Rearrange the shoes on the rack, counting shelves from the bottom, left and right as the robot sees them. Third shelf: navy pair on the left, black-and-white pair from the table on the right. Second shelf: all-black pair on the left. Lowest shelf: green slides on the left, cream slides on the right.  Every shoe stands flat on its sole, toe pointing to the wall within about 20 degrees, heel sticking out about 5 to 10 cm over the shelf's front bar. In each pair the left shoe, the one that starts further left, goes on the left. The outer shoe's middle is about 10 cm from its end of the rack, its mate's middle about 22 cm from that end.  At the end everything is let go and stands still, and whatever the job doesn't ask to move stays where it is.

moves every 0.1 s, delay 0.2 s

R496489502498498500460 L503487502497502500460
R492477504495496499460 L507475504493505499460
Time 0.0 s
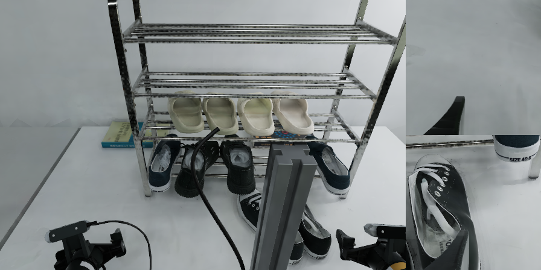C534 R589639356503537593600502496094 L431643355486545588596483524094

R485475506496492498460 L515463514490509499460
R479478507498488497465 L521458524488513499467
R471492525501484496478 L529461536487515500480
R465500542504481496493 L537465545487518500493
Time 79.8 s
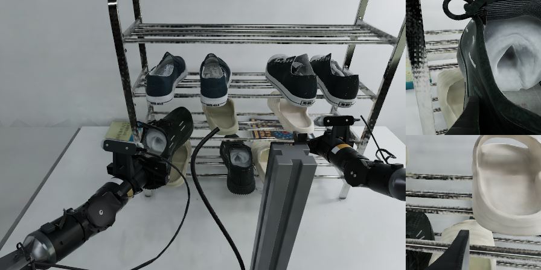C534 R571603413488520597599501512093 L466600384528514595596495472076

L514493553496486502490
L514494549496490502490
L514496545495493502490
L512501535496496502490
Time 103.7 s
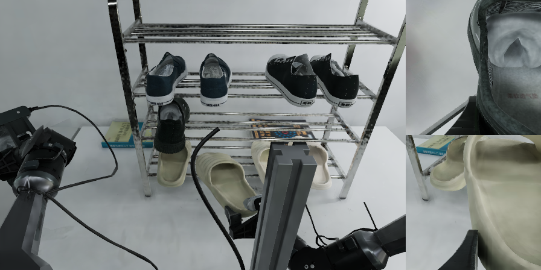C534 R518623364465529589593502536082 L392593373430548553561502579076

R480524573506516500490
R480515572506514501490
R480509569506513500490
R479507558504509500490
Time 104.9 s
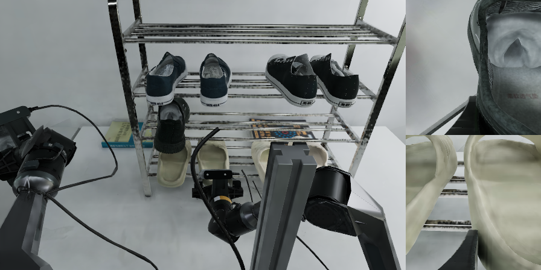C534 R504643408495524597600501505082 L392593373430548553561502579076

R499503504
R499503504
R499503503
R500503503
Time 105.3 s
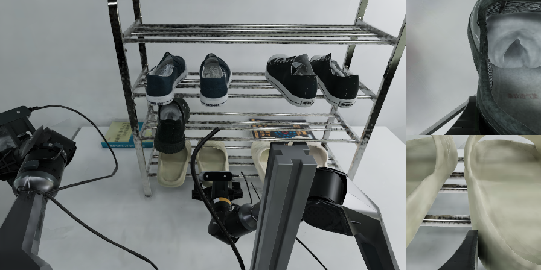C534 R504644409495524597600501505082 L392593373430548553561502579076

R501502502
R501502501
hold
hold
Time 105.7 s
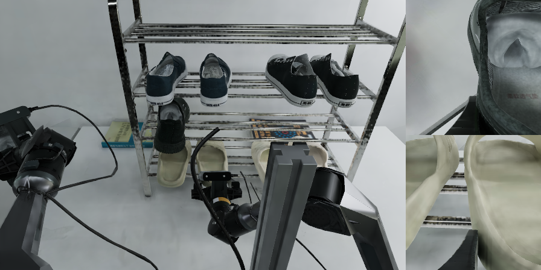C534 R503644409494523597600501506082 L392593373430548553561502579076

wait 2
R501501500499500500514 L512503496500505501490
R501501500499500500513 L524505492499510501490
R501501500499500500511 L540510485499518502490
L548513480499523502490
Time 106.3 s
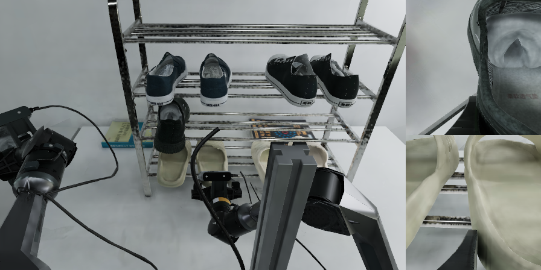C534 R504644409495523597600501505088 L394593373431548554563502578076

R500499488 L552517477498527501490
R501496477 L551519477498528501490
R502494469 L548520477497529500490
R503492465498499500500 L544521478497529500490
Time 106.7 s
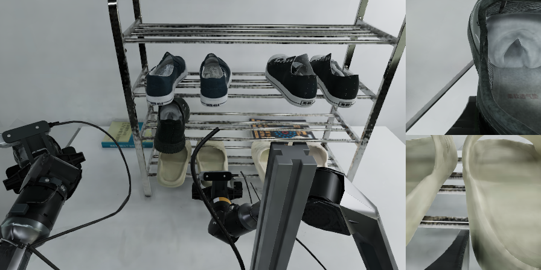C534 R504644409495523597600500505093 L409596366446547570580503560076

R507490470497499500500 L540520478497529499490
R510488476497498500500 L539522480496529499490
R522480484499495500500 L538522482495529498490
R533473489500492500500 L537521484494529498490
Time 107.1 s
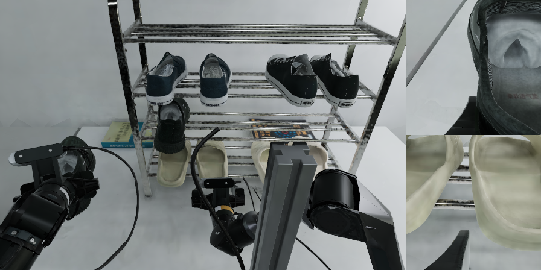C534 R504641399493525597600501507093 L423601358472548583595501531076

R545464491501488501500 L538521488494529498490
R550456491502486502500 L539520491494528497490
R553454488503484502500 L547519498495528497490
R554454486503484502500 L554517504496528497490
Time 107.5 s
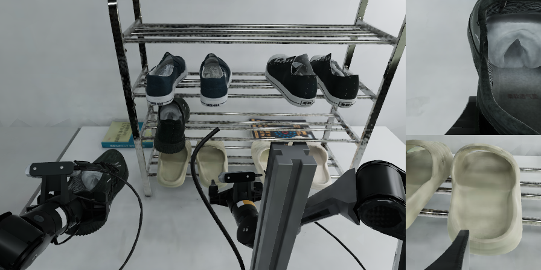C534 R516631395485524596599501515093 L434606353501553584600499500076

R554456482504484501500 L564512509498526497490
R553457478505484501500 L573506514501524497490
R551458472506486499500 L571494515505518497490
R548459467505488499500 L567486514507514496490
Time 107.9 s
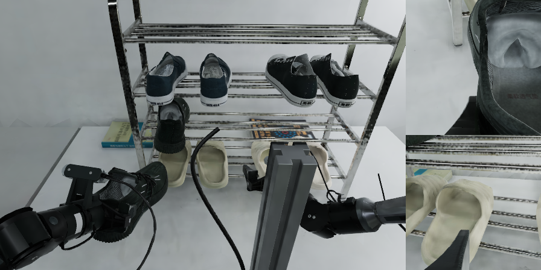C534 R536613391469518594595506530093 L451611353527558577595495470076

R543459460504492498500 L560475516511508496490
R540460455503495498500 L554466519514503495490
R535462452502498497500 L549462525516498496490
R530460451502500498500 L544463529517495496490
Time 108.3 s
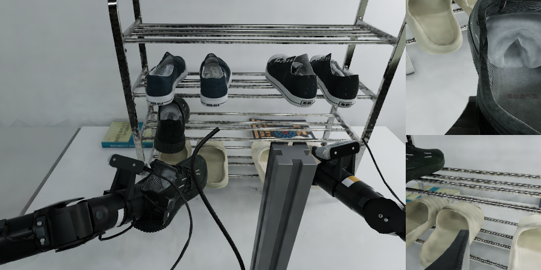C534 R553597381460510591592503540093 L472608357538552576590495458076

R524464454501501499500 L539471538516490497490
R520471458500502498500 L535479543515487498490
R516479466500502499500 L530489554512484499490
R514483472500502499500 L525496561510482500490
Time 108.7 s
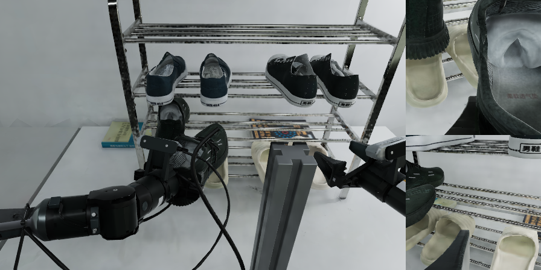C534 R564582365461505592592500539093 L487598367534538586593498464076

R509491484 L520500561507484501490
R505496492 L514498557505486501490
R501500497 L509497554503488501490
R500501498 L507497554502489502490
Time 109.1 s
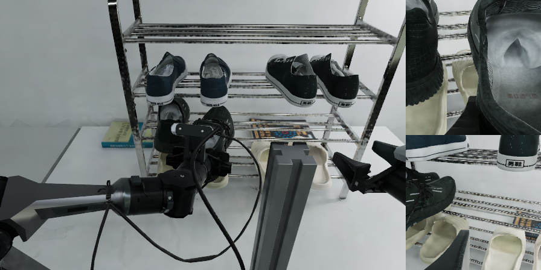C534 R569577357464505593593499536093 L497599386518531593598501481076

R499500498 L505498551501490502490
R499500498 L503498549500492503490
R499500498 L500503537499494503490
L498507527499496502490
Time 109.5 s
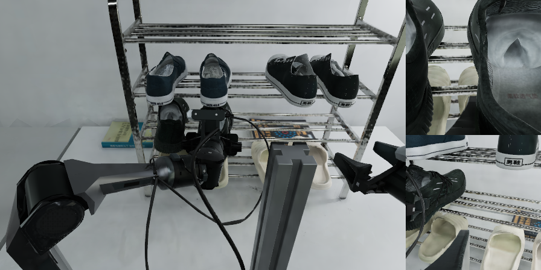C534 R569577357464506593593499536093 L502599404507531595600500493076

L496506514500497502490
L497502505
L497502502
L496502502
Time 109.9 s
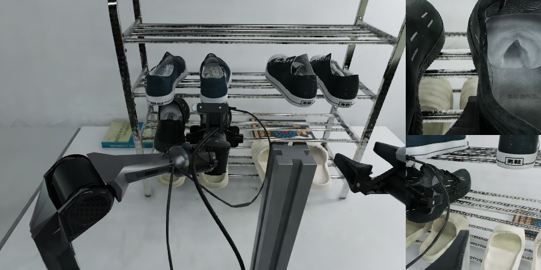C534 R569577357464506593593499536093 L503601412503532595600501497076

L496502502
L496502501
L497502501
L496502501
L496502501
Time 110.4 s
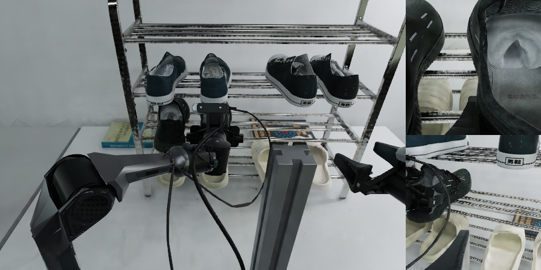C534 R569577357464506593593499536093 L503601413503532595600501497076

L497502500
L497501500
L497501500
L498501500
L498501500
L498501500
L498501500
L498501500
L498501500
L498501500
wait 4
L499501500499500500519
L499502500499500500519
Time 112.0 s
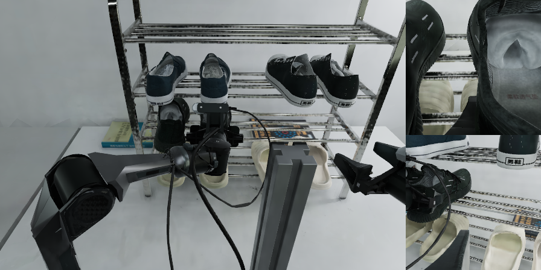C534 R569577357464506593593499536093 L503601413502531595600502497076

L499502500500500500516
L503502499
L505499488
L505496478
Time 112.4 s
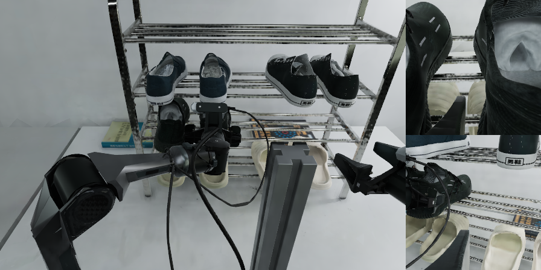C534 R569577357464506593593499536093 L501601413500531595600504498093

L505492470
L506489465
L506488464
L505489464
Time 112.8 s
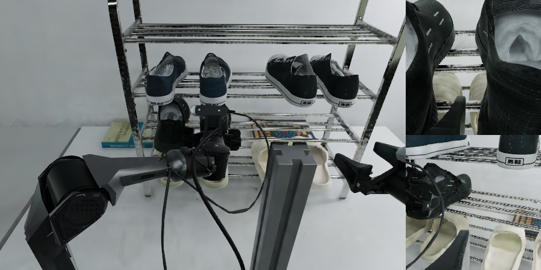C534 R569577357464506593593499536093 L501600408500531595600505499093

L505490464499502499500
L505490465
L494487470499505499500
L483484474499509499500
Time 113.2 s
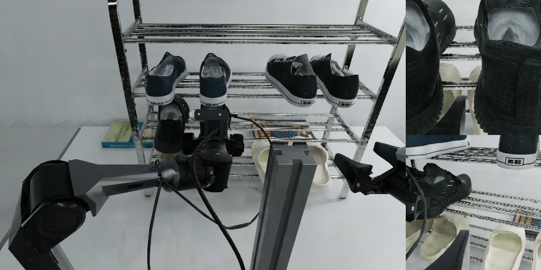C534 R569577357464506593593499536093 L501597397500531595600503499093

L467479473500514499500
L460475471500519498500
L454474466502522497500
L452474462504524497500
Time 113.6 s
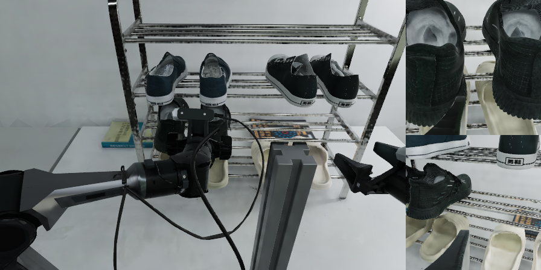C534 R569577357464506593593499536093 L491591389507532595600503492093

L457477456507522497500
L462478451510521496500
L472482450512517496500
L480483451514514496500
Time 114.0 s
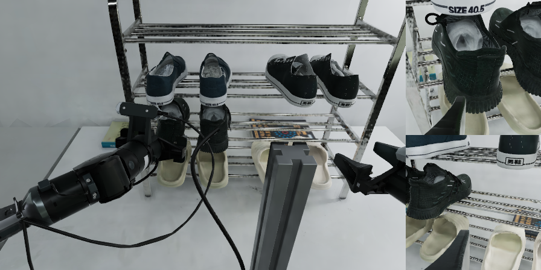C534 R569577357464506593593499536093 L471584378526528592596501473093

L488484456513511495500
L492488462512508496500
L497491468510506496500
L501491473510505497500
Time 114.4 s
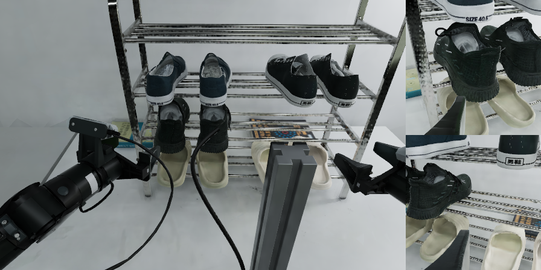C534 R569577357464506593593499536093 L460579363538515592593500462093

L506489482508504497500
L507489490506504497500
L506489495505503497500
L504490497504502497500
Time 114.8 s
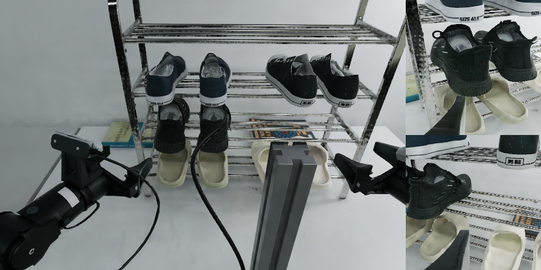C534 R569577357464506593593499536093 L459579356541510591591501459093

L502490498504501498500
L502490498504501498500
L502491499504501498500
L501493499503501498500
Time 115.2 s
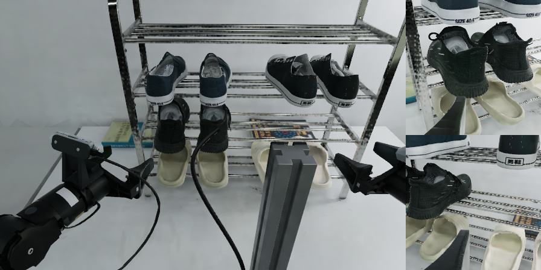C534 R569577357464506593593499536093 L460579355542508591591501458093

L500496499
hold
hold
hold
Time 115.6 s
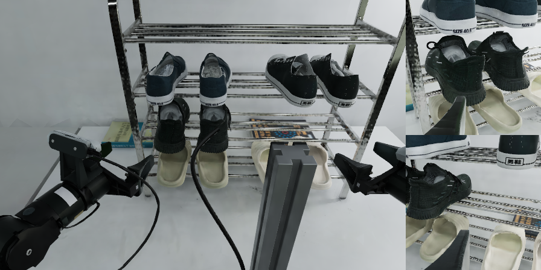C534 R569577357464506593593499536093 L460577355543505590590501457093

hold
hold
hold
hold
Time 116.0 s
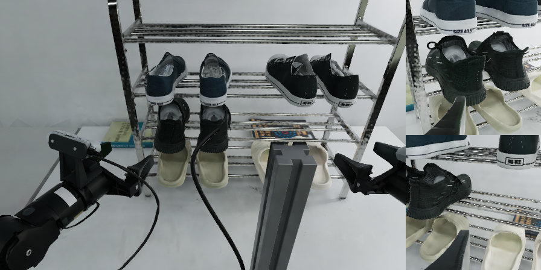C534 R569577357464506593593499537093 L460577355543505590590501457093

hold
hold
hold
hold
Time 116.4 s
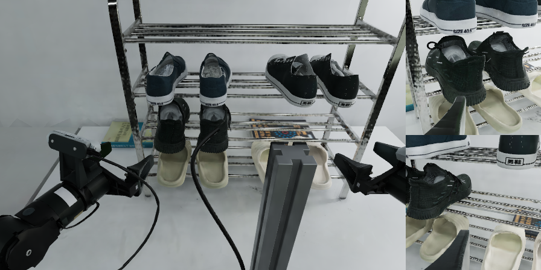C534 R569577357464506593593499537093 L460577355543505590590501457093

hold
hold
hold
hold
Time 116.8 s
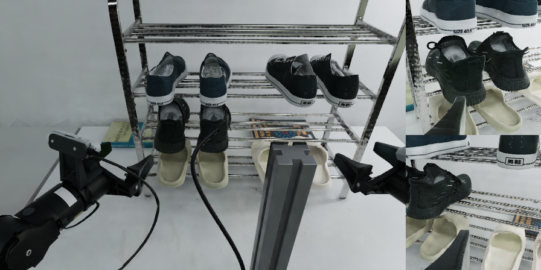C534 R569577357464506593593499537093 L460577355543505590590501457093

done
